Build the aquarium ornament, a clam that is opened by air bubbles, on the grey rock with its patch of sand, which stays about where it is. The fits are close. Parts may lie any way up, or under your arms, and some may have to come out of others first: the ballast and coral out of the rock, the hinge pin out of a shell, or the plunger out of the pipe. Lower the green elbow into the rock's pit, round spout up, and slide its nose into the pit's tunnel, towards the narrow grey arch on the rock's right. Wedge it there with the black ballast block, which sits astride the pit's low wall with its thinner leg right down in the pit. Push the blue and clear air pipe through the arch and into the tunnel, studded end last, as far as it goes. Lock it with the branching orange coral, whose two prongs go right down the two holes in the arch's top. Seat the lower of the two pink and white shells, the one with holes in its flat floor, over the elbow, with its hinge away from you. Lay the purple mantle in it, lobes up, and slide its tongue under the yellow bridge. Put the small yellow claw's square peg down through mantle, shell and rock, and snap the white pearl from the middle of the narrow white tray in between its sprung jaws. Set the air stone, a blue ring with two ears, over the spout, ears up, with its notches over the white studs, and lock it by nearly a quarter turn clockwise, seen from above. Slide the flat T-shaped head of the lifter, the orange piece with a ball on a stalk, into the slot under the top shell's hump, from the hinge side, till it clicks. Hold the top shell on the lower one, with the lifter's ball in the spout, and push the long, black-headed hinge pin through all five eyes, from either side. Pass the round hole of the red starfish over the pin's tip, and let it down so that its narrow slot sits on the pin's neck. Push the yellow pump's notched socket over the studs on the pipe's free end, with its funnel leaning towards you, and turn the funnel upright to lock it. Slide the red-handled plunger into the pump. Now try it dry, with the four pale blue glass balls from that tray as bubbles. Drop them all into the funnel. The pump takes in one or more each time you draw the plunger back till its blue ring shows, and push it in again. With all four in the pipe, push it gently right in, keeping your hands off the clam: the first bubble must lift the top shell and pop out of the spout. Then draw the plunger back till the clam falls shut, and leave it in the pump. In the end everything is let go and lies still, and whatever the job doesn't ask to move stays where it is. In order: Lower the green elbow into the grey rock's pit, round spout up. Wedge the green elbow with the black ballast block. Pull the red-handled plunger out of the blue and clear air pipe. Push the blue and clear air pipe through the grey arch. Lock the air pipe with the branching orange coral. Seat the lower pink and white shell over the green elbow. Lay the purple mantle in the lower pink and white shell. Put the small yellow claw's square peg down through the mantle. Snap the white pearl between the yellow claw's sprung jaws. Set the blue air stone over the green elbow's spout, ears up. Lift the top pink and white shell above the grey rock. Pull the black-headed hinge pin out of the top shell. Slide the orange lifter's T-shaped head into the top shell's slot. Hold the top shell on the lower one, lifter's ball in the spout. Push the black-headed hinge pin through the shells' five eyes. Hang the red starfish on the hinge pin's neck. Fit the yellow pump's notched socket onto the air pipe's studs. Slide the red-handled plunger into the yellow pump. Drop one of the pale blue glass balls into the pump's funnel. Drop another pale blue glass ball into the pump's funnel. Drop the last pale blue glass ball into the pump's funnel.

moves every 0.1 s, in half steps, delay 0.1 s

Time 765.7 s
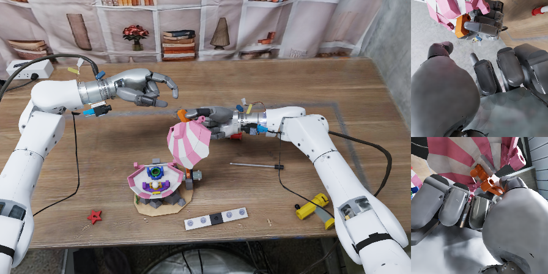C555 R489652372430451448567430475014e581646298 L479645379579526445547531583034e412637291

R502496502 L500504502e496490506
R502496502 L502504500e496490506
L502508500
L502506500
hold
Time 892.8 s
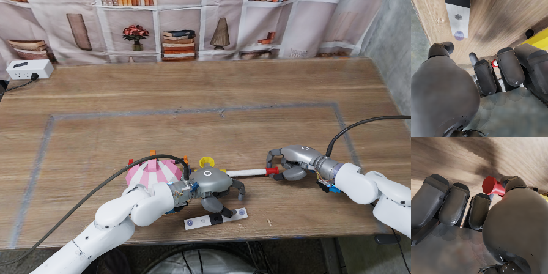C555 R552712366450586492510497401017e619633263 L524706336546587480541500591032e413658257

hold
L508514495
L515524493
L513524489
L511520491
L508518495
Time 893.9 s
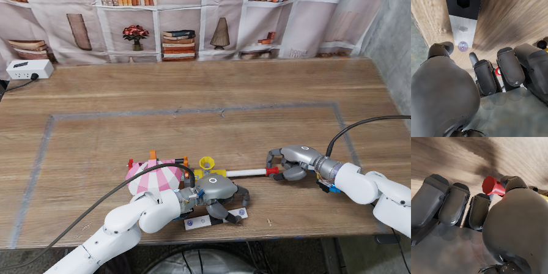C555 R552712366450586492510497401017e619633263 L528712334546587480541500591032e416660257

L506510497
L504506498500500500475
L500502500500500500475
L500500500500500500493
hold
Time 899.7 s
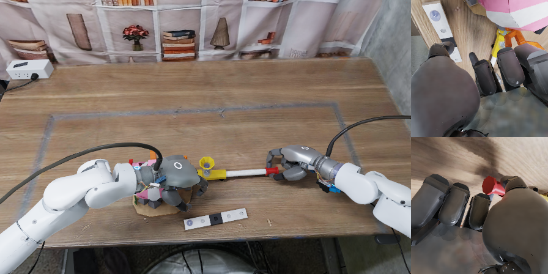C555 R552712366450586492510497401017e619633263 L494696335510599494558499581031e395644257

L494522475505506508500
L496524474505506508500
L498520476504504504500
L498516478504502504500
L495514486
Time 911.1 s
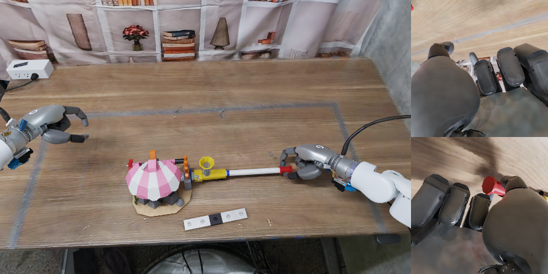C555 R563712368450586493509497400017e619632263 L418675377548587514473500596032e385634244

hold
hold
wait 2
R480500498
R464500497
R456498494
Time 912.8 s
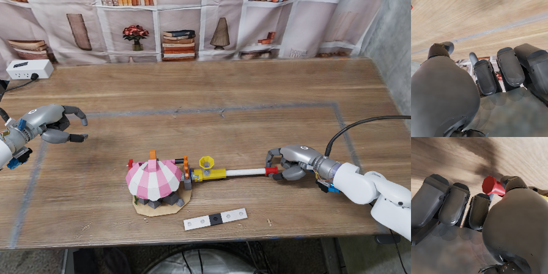C555 R551712366450586493509497400017e618634261 L417675377548587514473499596032e385634244

hold
hold
hold
R518500502
R534500505
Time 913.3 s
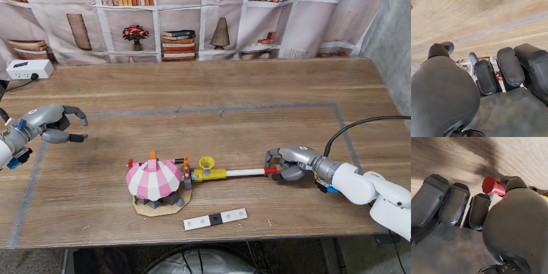C555 R551712366450586493509497400017e618634261 L417675377548587514473499596032e385634244

R542500508
R528498506
R524498506
R522498506
R523498508
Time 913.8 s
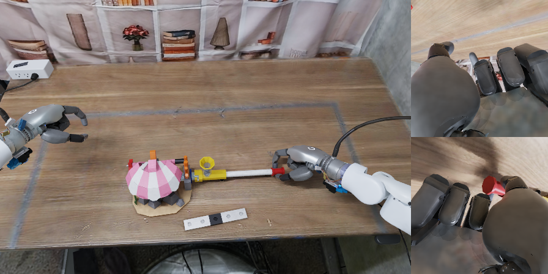C555 R558713366450586492510497401017e619633262 L417675377548587514473499596032e385634244

R520496506
R520496506
R518498506
R518498506
R514498503
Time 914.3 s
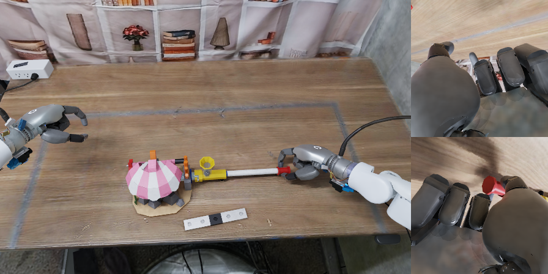C555 R562712367450586493509497400017e619633263 L417675377548587514473499596032e385634244

R508498503
R504498502
hold
hold
hold
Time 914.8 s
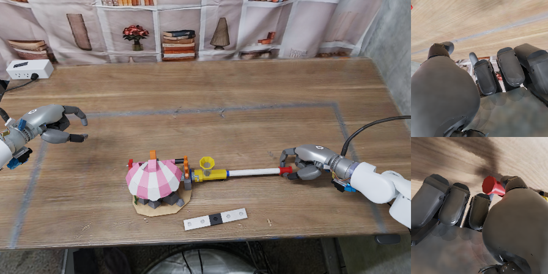C555 R563712367450586493509497400017e619633263 L417675377548587514473499596032e385634244

hold
hold
hold
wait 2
R476498498
R452498496
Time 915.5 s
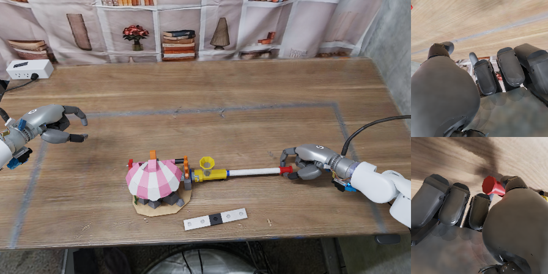C555 R563712368450587493509497400017e619633263 L417675377548587514473499596032e385634244

R437498491
R437500491
R443500491
R447500491
R453500492
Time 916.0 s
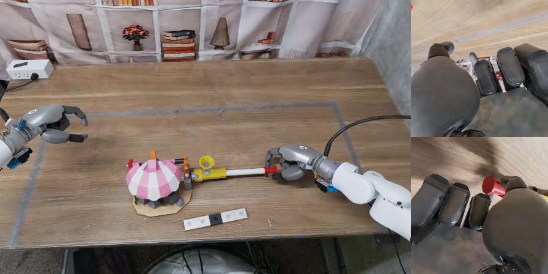C555 R550712367451587493509497400017e618635262 L417675377548587514473499596032e385634244

R455500492
R458502492
R458502492
R464500495
R468498495
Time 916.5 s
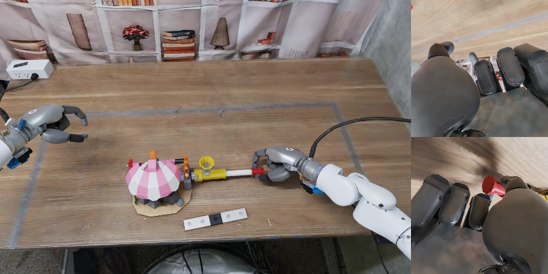C555 R541712365450586493509497400017e616637261 L417675377548587514473499596032e385634244

R472498498
R474500498
R476500496
R476500496
R476500496
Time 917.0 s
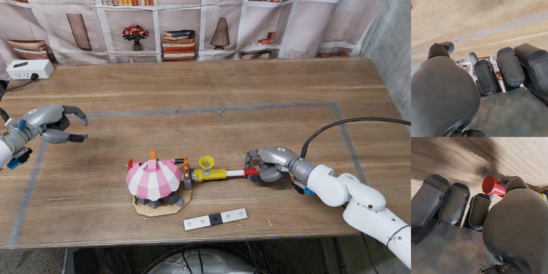C555 R535712365450587493509497400017e615639261 L417675377548587514473499596032e385634244

R476500496
R476500496
R474500496
R474500496
R474500496
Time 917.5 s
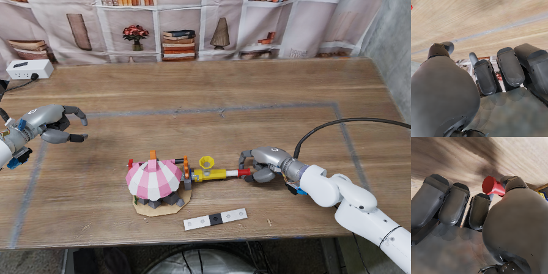C555 R530712365451587493509497400017e614641261 L417675377548587514473499596032e385634244

R472500494500498500504
R469500489
R469500489e486516495
R473500490
R479500492
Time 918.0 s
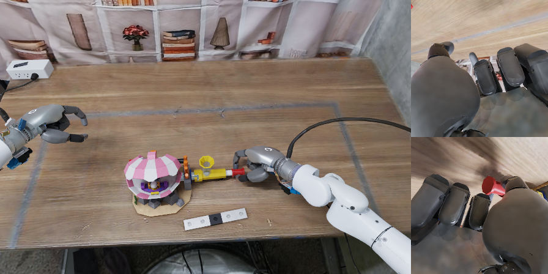C555 R525712364451587493509497400017e612643261 L417675377548587514473499596032e385634244

R482500494
R479500492
R481500492
R486500495
R489500493
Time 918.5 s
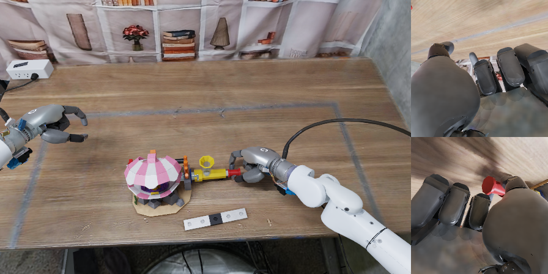C555 R523712364451587493509497400017e611645261 L417675377548587514473499596032e385634244

R491500493
R492500495
R492500495
R492500495
R494500496
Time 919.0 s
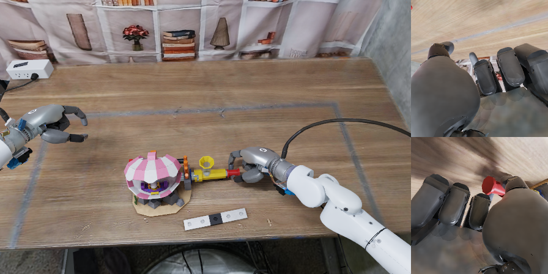C555 R523712364451587493509497400017e610645261 L417675377548587514473499596032e385634244

R494500496
R494500496
R496500496
R496500496
hold
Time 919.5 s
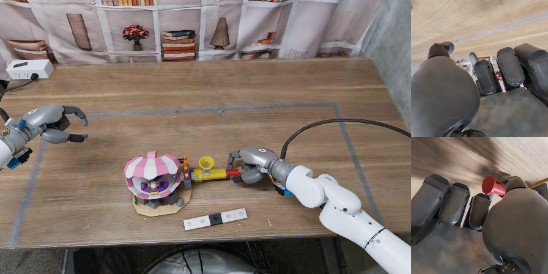C555 R522712364451587493509497400017e610645261 L417675377548587514473499596032e385634244

hold
hold
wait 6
R514500501
R526500504
R536502507
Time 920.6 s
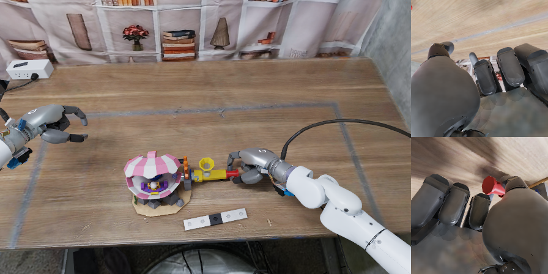C555 R522712363450586492510497401017e611644261 L417675377548587514473499596032e385634244

R541502512
R543502514
R543502514
R541502514
R537500515
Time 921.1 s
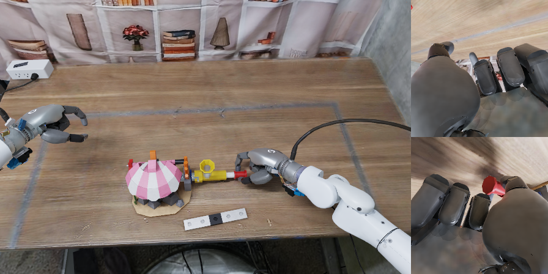C555 R529712363450586491511497401017e613642260 L417675377548587514473499596032e385634244

R533500515
R525500514
R525500514
R527500514
R531500515
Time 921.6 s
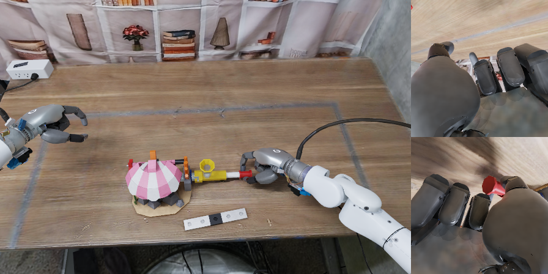C555 R532712363450586491511496401017e614641260 L417675377548587514473499596032e385634244

R529500514
R523500514
R517500513
R515500513
R515500513
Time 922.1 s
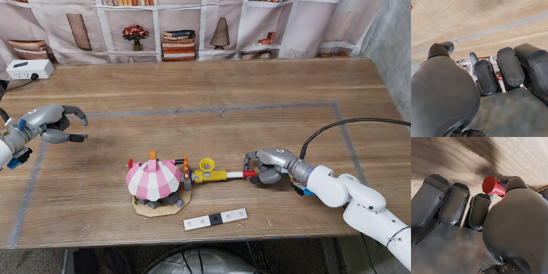C555 R535712363450586492511496401017e615640260 L417675377548587514473499596032e385634244

R513500511
R511500509
R507498507
R505498506
R502498504
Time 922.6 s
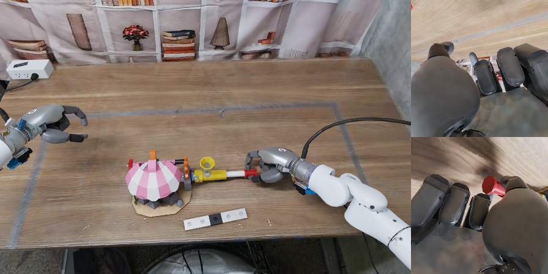C555 R536712364451587492510497401017e615639260 L417675377548587514473499596032e385634244

hold
hold
R500498502500502500520
R500498502500502500520
R496500496500500502511
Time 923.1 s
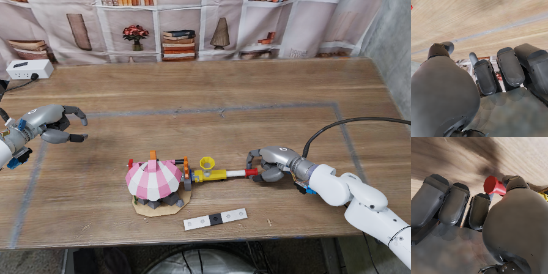C555 R537712366451587493508497400026e615639260 L417675377548587514473499596032e385634244

R493502491
R495502494
R496502496
R496502496
R502492498
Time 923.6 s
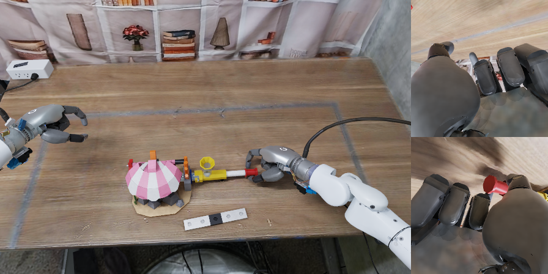C555 R537712365451587493509497400032e615639260 L417675377548587514473499596032e385634244

R510480501
R522466506
R526458506
R524446506
R522438506
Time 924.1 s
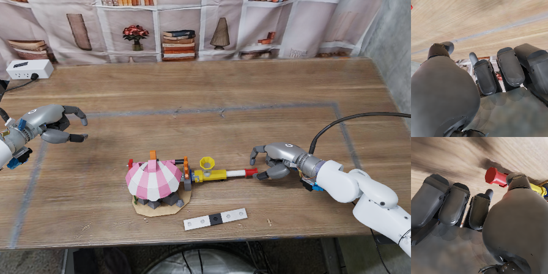C555 R541704365450586492509496400032e619634259 L417675377548587514473499596032e385634244

R515426507
R508422505
R502448502
R500480502e499502494
Re494512496
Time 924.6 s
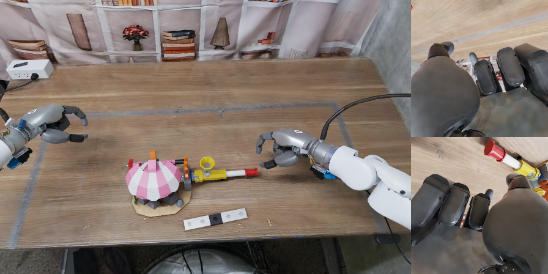C555 R542691365450586493509497400032e623627258 L417675377548587514473499596032e385634244

hold
R504498504
R504500502
R504500502
hold
hold
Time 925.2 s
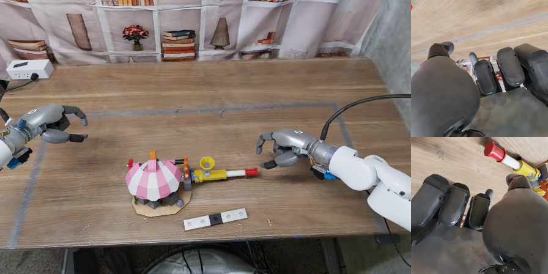C555 R543691366450586493509497400032e622628258 L417675377548587514473499596032e385634244

hold
hold
hold
hold
hold
